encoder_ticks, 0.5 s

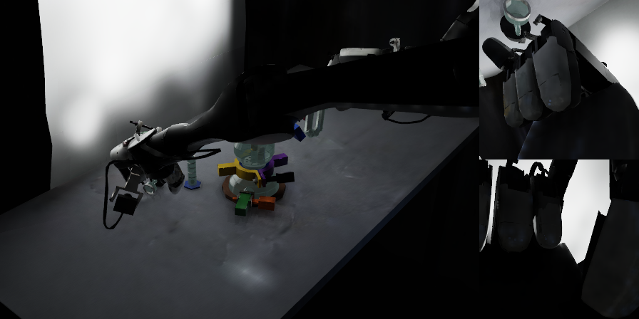R joints -58 -46 38 42 59 -49, 396 -125 160, 22 95 -20, -97 22 -3, 30, tips 43 101 69, 46 46 74, 27 74 5, 40 74 -9, 51 73 -27. L joints 42 -78 115 51 -26 -23, 554 221 48, -20 -84 -51, 98 -19 -7, 30, tips 35 -101 69, 35 -45 71, 12 -75 5, 24 -76 -10, 38 -77 -26. Camera -248 942 737, 56 -66 -51, -76 -65 0
1392,1528,2485,2523,2725,1495,30,43,101,69,46,46,74,27,74,5,40,74,-9,51,73,-27,2526,1156,3358,2629,1751,1784,30,35,-101,69,35,-45,71,12,-75,5,24,-76,-10,38,-77,-26

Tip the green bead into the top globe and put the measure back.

1392,1528,2485,2523,2725,1495,35,43,101,69,46,46,74,27,74,5,40,74,-9,51,73,-27,2484,1122,3318,2548,1810,1892,37,35,-101,69,35,-45,71,12,-75,5,24,-76,-10,38,-77,-26
